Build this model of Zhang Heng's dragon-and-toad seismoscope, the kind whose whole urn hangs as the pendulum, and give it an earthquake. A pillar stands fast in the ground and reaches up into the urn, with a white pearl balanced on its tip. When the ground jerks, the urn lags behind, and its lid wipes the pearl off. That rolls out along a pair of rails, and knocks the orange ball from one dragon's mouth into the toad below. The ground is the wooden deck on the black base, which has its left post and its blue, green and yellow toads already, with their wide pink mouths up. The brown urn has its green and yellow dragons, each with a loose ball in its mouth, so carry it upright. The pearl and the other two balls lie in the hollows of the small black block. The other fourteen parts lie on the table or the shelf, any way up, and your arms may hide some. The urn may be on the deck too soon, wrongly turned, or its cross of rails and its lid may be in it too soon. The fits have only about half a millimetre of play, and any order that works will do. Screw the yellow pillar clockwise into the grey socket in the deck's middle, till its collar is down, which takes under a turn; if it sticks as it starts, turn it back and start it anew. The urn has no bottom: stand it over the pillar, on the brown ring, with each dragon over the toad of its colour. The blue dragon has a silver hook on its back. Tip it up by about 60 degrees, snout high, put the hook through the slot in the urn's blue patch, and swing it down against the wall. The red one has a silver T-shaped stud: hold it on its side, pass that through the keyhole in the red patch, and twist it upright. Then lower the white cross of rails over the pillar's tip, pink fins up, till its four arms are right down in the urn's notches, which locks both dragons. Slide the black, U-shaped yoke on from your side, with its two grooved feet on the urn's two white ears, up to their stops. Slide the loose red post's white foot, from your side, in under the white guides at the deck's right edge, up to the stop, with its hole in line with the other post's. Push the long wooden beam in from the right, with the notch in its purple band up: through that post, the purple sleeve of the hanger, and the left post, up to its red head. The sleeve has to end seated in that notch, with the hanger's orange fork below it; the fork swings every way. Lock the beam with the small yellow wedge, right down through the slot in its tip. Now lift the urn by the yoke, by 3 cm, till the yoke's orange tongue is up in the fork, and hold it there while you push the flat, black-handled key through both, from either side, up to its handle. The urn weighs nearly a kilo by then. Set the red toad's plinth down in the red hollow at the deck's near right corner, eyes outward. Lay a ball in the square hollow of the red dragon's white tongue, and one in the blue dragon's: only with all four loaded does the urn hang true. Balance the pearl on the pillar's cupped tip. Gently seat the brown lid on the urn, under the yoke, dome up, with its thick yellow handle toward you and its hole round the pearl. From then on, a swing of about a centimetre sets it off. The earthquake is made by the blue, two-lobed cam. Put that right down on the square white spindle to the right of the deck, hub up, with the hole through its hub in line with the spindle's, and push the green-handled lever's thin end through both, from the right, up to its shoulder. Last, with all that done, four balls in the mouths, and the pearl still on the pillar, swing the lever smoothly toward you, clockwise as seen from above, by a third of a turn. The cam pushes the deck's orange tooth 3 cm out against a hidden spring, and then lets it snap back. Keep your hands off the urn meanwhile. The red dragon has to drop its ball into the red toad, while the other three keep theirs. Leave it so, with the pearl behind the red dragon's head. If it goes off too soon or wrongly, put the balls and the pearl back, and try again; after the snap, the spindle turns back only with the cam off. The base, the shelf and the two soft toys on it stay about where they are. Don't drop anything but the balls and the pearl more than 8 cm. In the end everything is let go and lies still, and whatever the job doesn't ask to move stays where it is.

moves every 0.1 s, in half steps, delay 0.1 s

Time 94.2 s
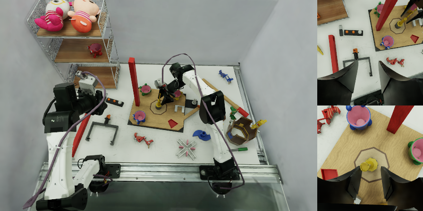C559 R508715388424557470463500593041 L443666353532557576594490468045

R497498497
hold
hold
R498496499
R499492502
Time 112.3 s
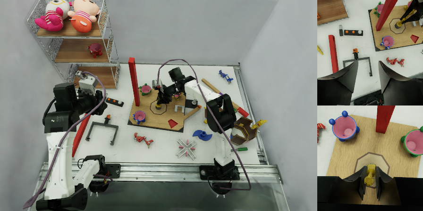C559 R504716387421559488485501599016 L443666353532557576594490468045

R510500486498454506490
R509500490500462506490
R508500494500474506490
R505500497500484506490
R505500497500490506490
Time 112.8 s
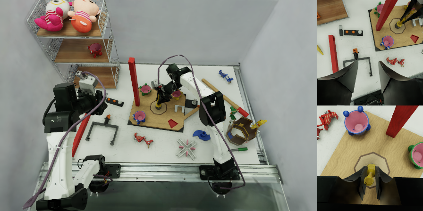C559 R505716386425559471465501594016 L443666353532557576594490468045

R504500499498494506490
R504500501496498505490
R504500501496498505490
R504500501496500505490
R504500501496500505490
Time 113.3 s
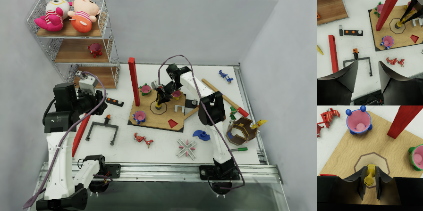C559 R505716386424558470463499593016 L443666353532557576594490468045

hold
hold
hold
hold
hold
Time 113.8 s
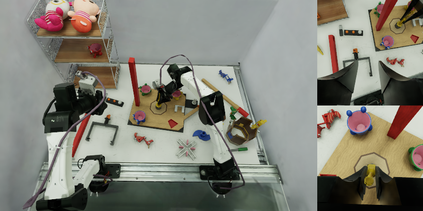C559 R505716386423557470463500593016 L443666353532557576594490468045

hold
R500502500
R499504502
R499506504
R495508509501508498490
R492510514502516499490
R490510520504528499490
R489512526507538498490
R489510524507550498490
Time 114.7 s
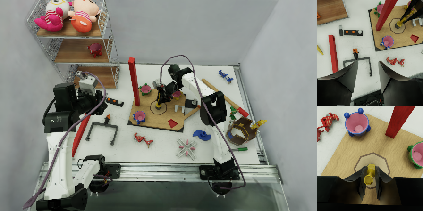C559 R505716387420555476471501596016 L443666353532557576594490468045

R489510524505558495490
R493510525506564493490
R495510524502570492490
R497510524500572492490
R498510522500574492490
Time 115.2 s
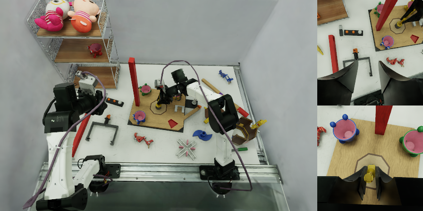C559 R505716387416554501502501600016 L443666353532557576594490468045

R500512521498576491490
R503512519500578494490
R505512518500578494490
R508514517500578494490
R508514517497578495490
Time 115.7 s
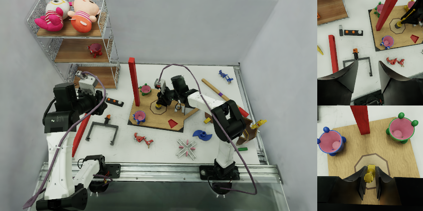C559 R505716389423556531539502592016 L443666353532557576594490468045

R510516515499580496490
R513516512499580496490
R516516511499580498490
R516518509498580499490
R518518509498582501490
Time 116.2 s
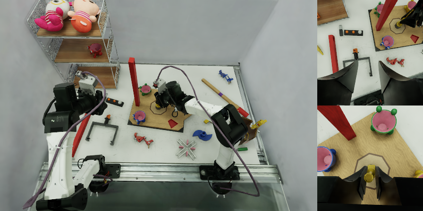C559 R505717390441558557570500572016 L443666353532557576594490468045

R519518507498582501490
R521520506499582502490
R522520504498582501490
R520520502498580501490
R521522498498578501490
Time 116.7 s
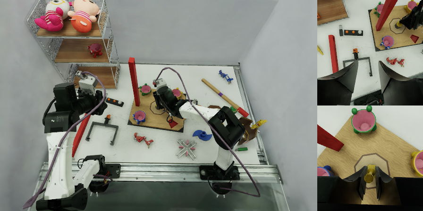C559 R507717390469558575592500539016 L443666353532557576594490468045

R524522496498578501490
R524524494498578501490
R525524492498576501490
R526524491498576501490
R526524489498576501490
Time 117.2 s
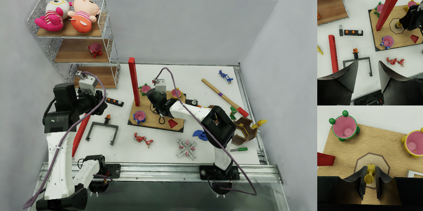C559 R508717391500559581600499500016 L443666353532557576594490468045

R525524486499574502490
R523522486502572501490
R516520486504564501490
R513518489506556502490
R507516491507542504490
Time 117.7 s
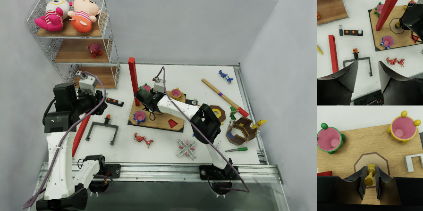C559 R509717390530560575593497465016 L443666353532557576594490468045

R502516494507530504490
R500516494507518504490
R499516496508512502490
R499514498508508502490
R499514498506508502490
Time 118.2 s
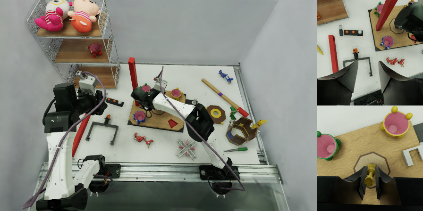C559 R509717390536560571589499455016 L443666353532557576594490468045

R499514498506506500490
R497514497506506500490
R499514498506504500490
R500514500
R500514500
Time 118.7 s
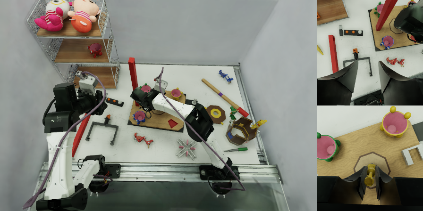C559 R510717390538559572589500454016 L443666353532557576594490468045

R500514500
R500514500
R500514500
R500514500
R500506500
R499498502500500500490
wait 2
R498498499500500500527
R499498498500500500527
R495496496502500501524
R493480494
R485466496507490504500
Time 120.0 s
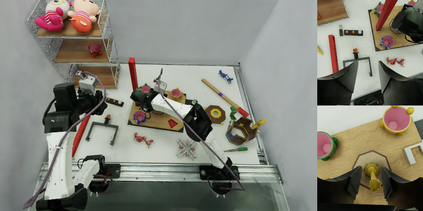C559 R509720390538560570588499453042 L443666353532557576594490468045

R477464493507480504500
R473462494507458504500
R471452494507440504500
R473432499510422509500
R468416510515410513500
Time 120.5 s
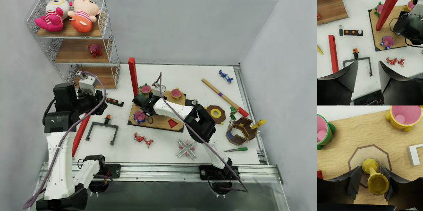C559 R508725386524563574596495473042 L443666353532557576594490468045

R471422513515402513500
R474428518518398511500
R476436520518394509500
R475438514518392509500
R471436508518388511500
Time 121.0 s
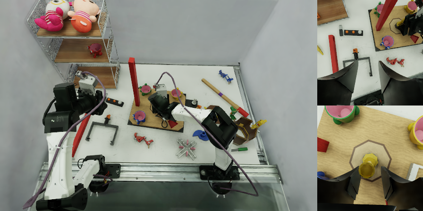C559 R509724385480566573596499527042 L443666353532557576594490468045

R472436503520388512500
R474436497520388512500
R477440492518386511500
R479444486518386511500
R483446485515386513500
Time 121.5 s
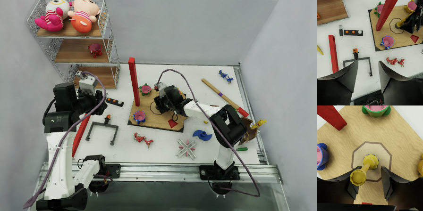C559 R510723386442565548566503575042 L443666353532557576594490468045

R484452483513386512500
R488466478508388508500
R494478469504390507500
R498480462500394508500
R500474465499402510500
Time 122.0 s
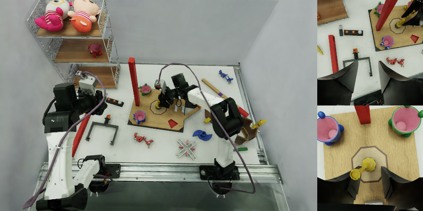C559 R508720389422563509513501599042 L443666353532557576594490468045

R500470465498412514500
R496472462498428514500
R494476463498442514500
R491478464499460512500
R488478470499474512500
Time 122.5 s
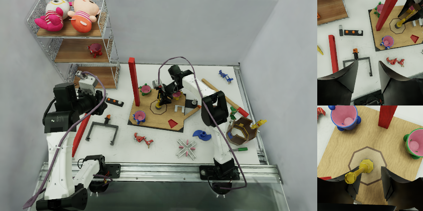C559 R506721390424561478473500596042 L443666353532557576594490468045

R490478470497484512500
R487474473497490512500
R489470480497492512500
R488470482497494512500
R488470482497494512500
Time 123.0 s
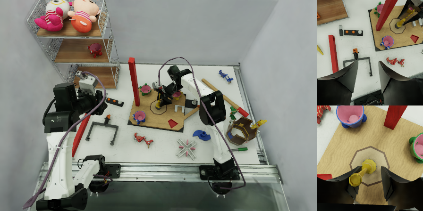C559 R507722389425561475469501595042 L443666353532557576594490468045

R488470484499494512500
R488470484499494512500
R490470485499494512500
R490472485497494510500
R493476488498496508500
